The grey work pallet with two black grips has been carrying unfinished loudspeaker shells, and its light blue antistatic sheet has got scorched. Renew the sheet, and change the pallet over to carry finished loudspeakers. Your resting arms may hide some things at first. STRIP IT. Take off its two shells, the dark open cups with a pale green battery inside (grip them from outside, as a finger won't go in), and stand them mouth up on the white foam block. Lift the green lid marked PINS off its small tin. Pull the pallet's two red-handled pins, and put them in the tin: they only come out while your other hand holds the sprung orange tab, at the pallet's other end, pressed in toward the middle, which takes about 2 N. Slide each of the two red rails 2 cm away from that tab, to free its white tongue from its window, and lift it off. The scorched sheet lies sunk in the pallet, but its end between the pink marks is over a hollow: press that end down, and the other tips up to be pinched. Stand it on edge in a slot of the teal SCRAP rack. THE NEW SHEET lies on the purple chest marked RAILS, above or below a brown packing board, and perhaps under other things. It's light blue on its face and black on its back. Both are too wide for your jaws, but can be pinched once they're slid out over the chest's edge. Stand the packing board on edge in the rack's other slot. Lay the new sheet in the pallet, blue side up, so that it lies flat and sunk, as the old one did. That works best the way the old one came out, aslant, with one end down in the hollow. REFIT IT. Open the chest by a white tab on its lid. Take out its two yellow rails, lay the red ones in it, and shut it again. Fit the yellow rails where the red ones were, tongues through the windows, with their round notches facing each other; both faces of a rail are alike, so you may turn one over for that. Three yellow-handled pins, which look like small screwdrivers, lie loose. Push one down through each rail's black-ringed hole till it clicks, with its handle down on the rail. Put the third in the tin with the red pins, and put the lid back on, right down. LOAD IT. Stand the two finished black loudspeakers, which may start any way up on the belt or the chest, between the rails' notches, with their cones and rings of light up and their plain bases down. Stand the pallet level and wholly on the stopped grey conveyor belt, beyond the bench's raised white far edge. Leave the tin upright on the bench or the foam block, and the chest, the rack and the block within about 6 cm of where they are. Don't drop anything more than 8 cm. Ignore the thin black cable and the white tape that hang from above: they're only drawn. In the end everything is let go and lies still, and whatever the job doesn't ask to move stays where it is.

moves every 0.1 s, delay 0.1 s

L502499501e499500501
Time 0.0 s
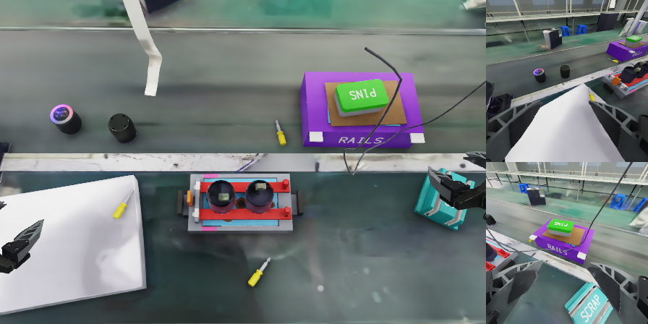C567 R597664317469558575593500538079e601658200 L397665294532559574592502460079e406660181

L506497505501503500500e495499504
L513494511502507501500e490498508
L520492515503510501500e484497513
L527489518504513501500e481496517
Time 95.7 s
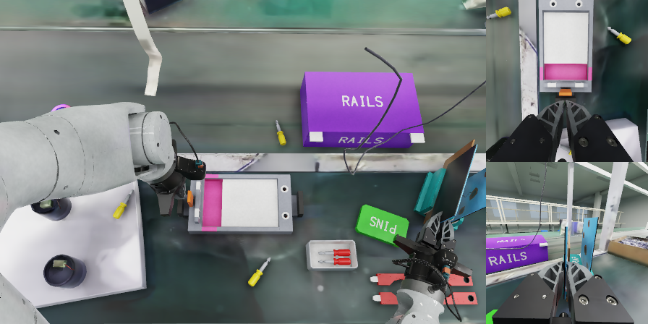C567 R601686299545510589589500455003e598637179 L466689311514599500499500400000e434562266

R479490508507475485498
R482502502509473479498
R482504500511473475498
R475505503508475471498
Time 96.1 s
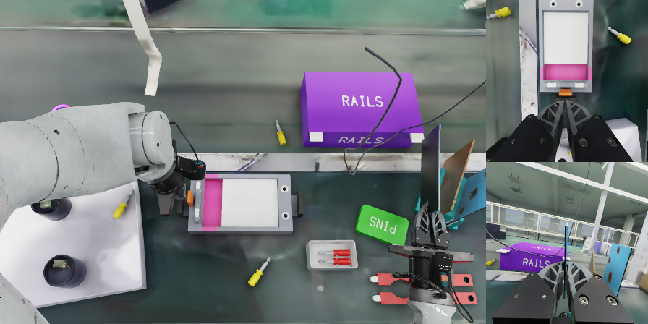C567 R591680302509491599598481489003e601632181 L466689311514599500499500400000e434562266

R466502508505477469498e500515504
R455497514503480467498e499511502
R451493517502484464498
R445492518501483464498
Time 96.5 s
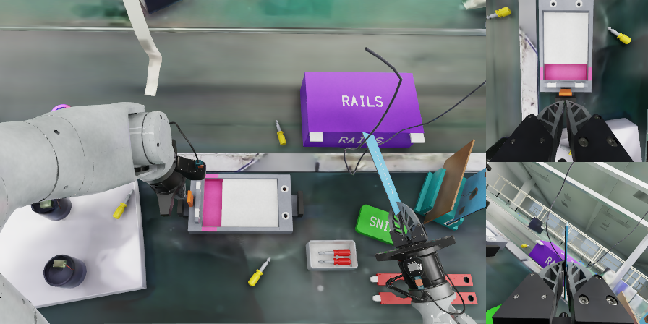C567 R574682305471490595577438517003e602636184 L466689311514599500499500400000e434562266

R443493517501482464498
R443498513504478469498
R444501511506473474498
R446506510508469478498
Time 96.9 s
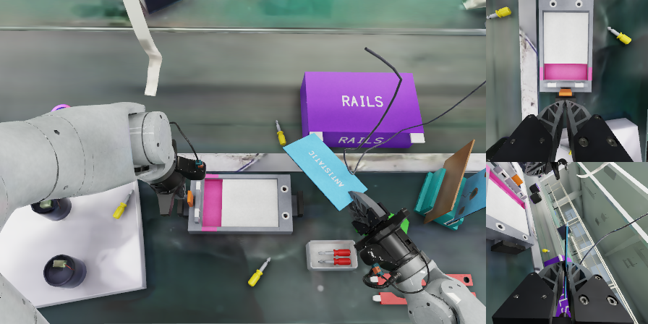C567 R550681310443506582531409529003e608634194 L466689311514599500499500400000e434562266

R448509508510466481498
R448513506510464481498
R448516506509463480498
R452517504508465481498
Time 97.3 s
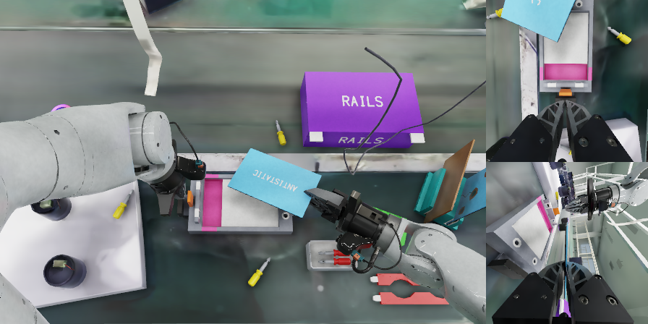C567 R528684312414516548493402520003e616626226 L466689311514599500499500400000e434562266

R453519502508466481498
R466514501506476487498e479489553
R479508501503486493498e487500526
R493505501501495497498
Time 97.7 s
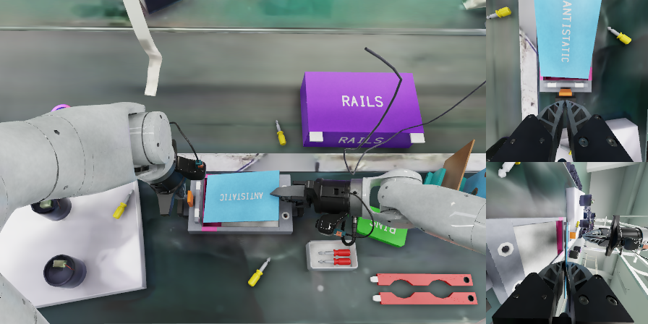C567 R512690312406532514468405502003e609612259 L466689311514599500499500400000e434562266

R498502501
R501501501
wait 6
R502504502 L506503500
R504508503 L512506499
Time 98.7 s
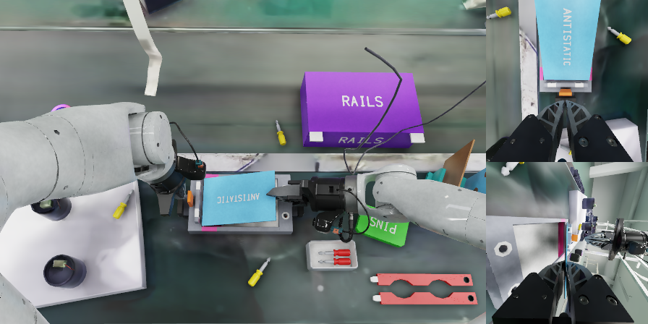C567 R511691313407534512466406500003e607612262 L466689311514599500499500400000e435562267

R502511502 L524511499
R499512500 L533514499
R498512499 L527516498
R499511499 L516517498
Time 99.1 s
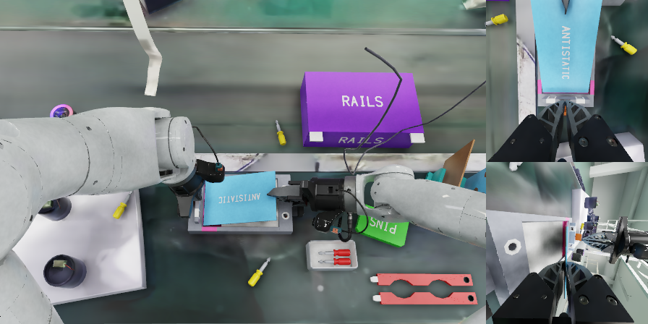C567 R512695313407534512466406500003e606614264 L476693311514599500500500400000e440565271

R499506499 L507518499
R499502499 L504518500
L502518500
L501518500
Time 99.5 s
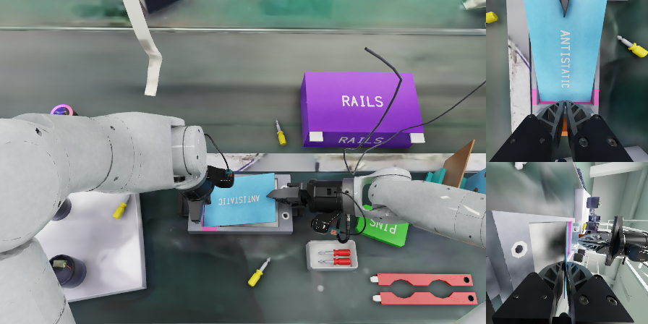C567 R511697313407534512466406500003e605615265 L479700311514599500499500400000e442569276

L500515499
L500512500
L500509500
L499507500
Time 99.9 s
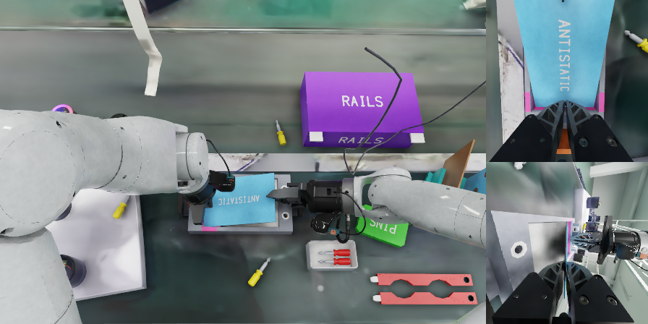C567 R511697313407534512466406500003e605615265 L479706310514599500499500400000e444572279

L499504501
L499502501
hold
hold
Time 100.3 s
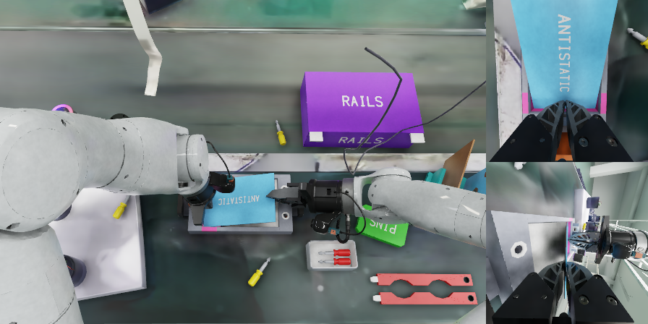C567 R511697313407534512466406500003e605615265 L479707310514599499499500400000e444573280

hold
R500500500500499500514
R500500500500499500514
R501501501500500500511
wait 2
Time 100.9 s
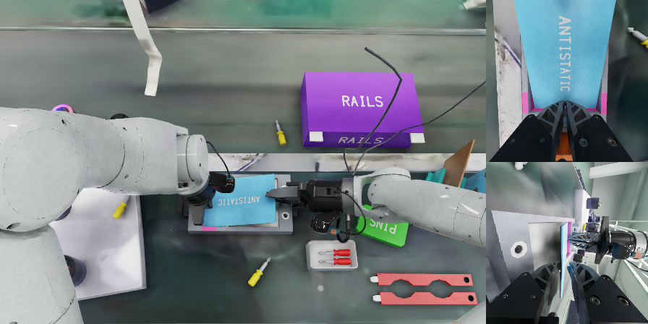C567 R511697313407534511466406500016e605615265 L479707310514599500499500400000e444573280

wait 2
R506497499
R512495498
R519493498
R523491498
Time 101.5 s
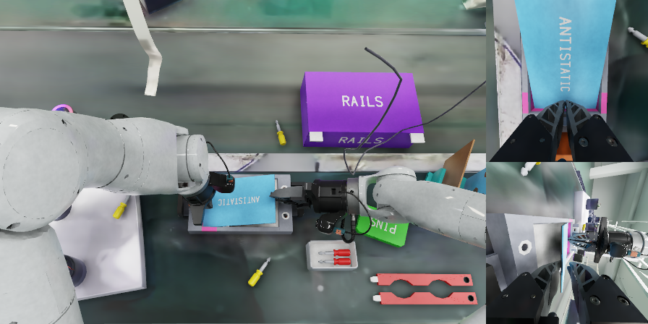C567 R514696313407534511466406500016e607614263 L479707311514599500499500400000e444573280

R524485498
R523480499
R517480500 L500497500
R511482501e509503477 L500495500
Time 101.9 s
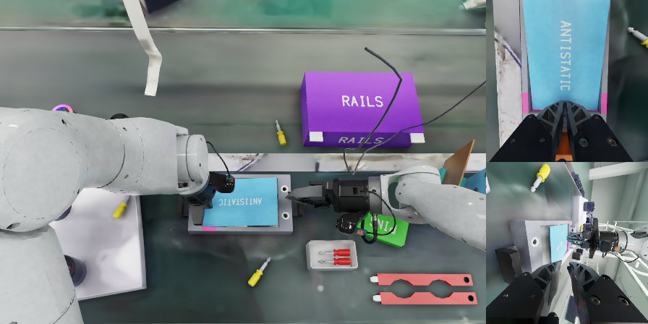C567 R523690311407534511466406500016e611613254 L479707311514599500499500400000e444573280

R505490501e506504485 L500493500
R501495502 L500493499
L501492499
L501491499
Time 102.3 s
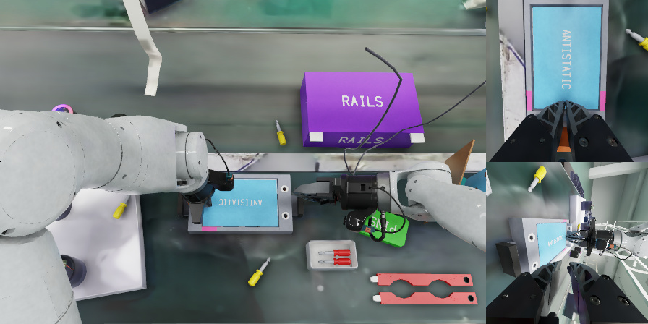C567 R525686312407534511466406500016e613614249 L478705311514599500499500400000e443571279

L499481498
L497471498
L486463501
L476462502
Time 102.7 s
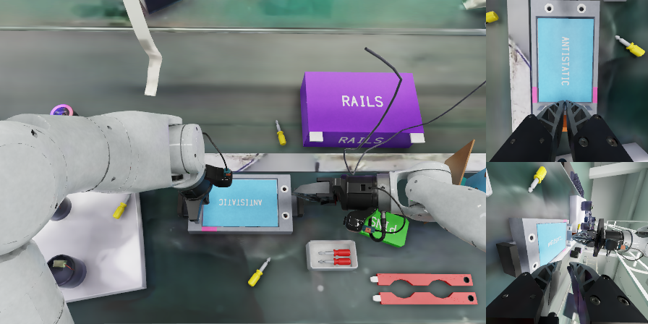C567 R525687312407534511466406500016e613614249 L477696310514599499499499400000e441567274

L478472502
L486482501
L493492499
L498497499
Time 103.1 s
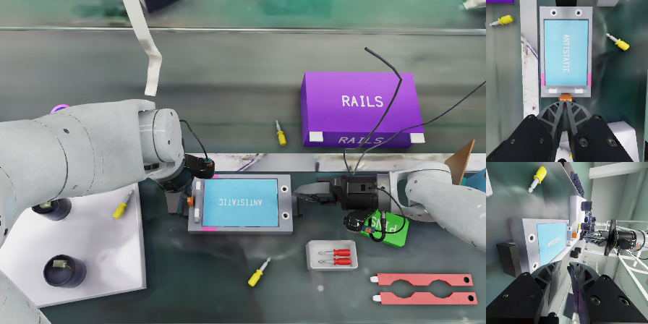C567 R525687312407534511466406500016e613614249 L470687311514599500499500400000e436561266

L500500498
hold
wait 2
R500494500500504503540
R500487501501507506540
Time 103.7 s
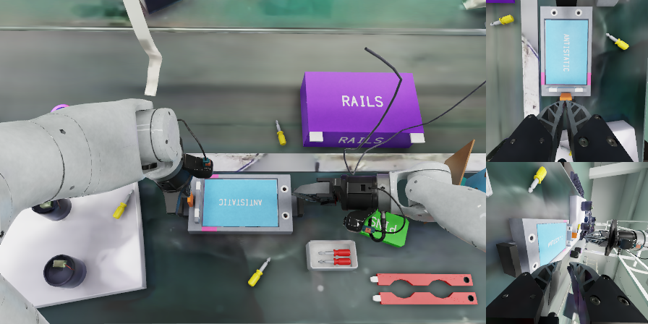C567 R525686312406533512466406500022e614615247 L469686311514599500499500400000e436561265

R501471502503515514540
R501458503505522521531
R503452505505527526518
R505451509505529527507
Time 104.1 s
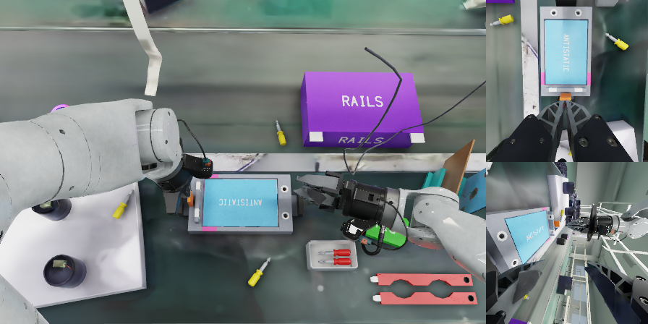C567 R526674313407511536488401502074e617622233 L469686311514599500499500400000e436561265

R512462520502532521500
R518473528498535515500e499504488
R524488537495536510500e502486525
R524501542492535508500
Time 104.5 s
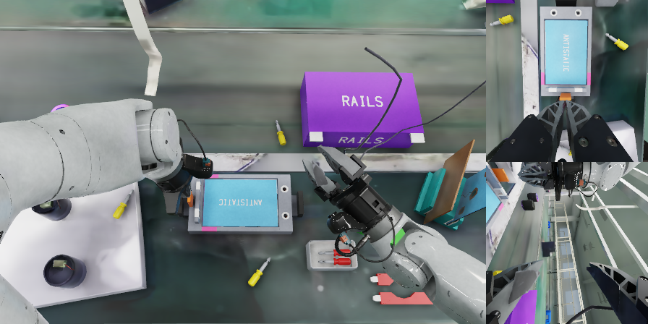C567 R534660325438488577516401498078e617627223 L469686311514599500499500400000e436561265

R516524534487531499500
R507537525484527491500e484484580
R500548512482522486500e478500572
R492555503481518483500
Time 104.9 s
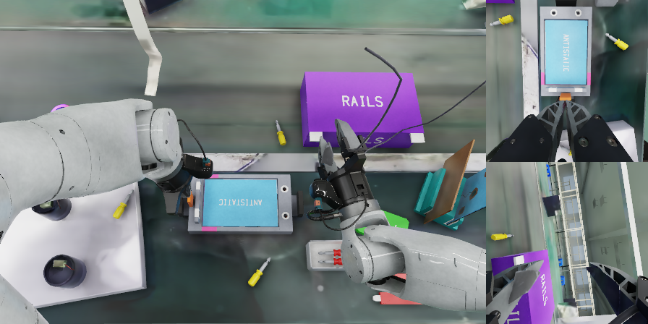C567 R544670339482507598513401509078e613620249 L469686311514599500499500400000e436561265

R491544499485512488500
R491528499491506494500
R497513500496503497500
R498504501
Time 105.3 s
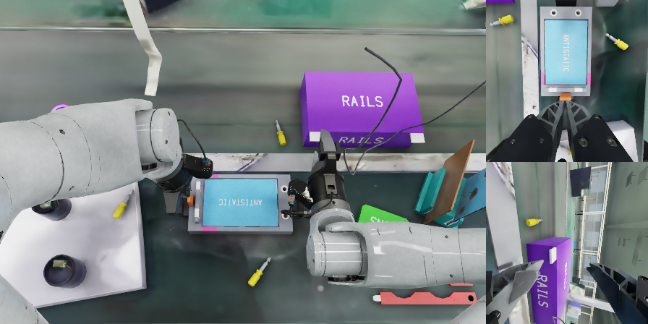C567 R542685339501526597501403526078e605626265 L469686311514599500499500400000e436561265

hold
hold
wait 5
R501502508
R501504516
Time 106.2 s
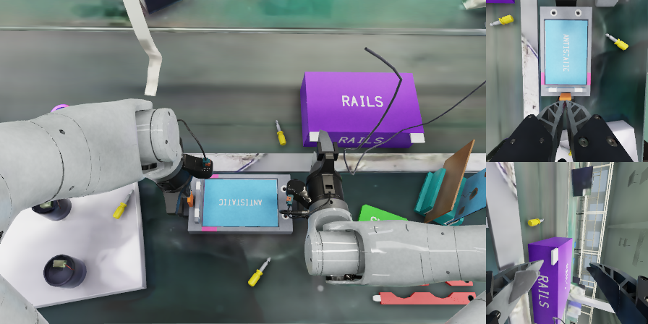C567 R542686340501526596500404526078e604626267 L469686311514599500499500400000e436561265

R502505526
R503507532
R503498523e489487514
R501489511e493483509
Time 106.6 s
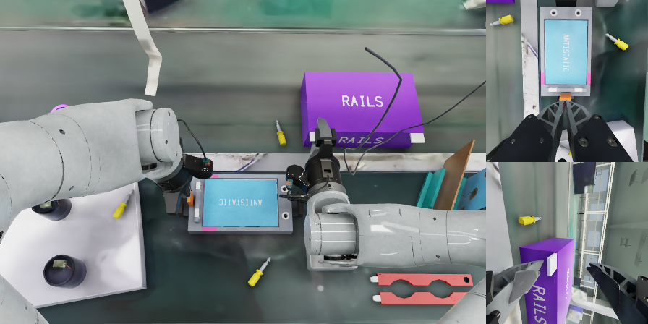C567 R543689349502527596500404527078e602624271 L469686311514599500499500400000e436561265

R499478506500500500500
R499472505498500501500
R500459509497500501500
R500449514497499500500e500454489
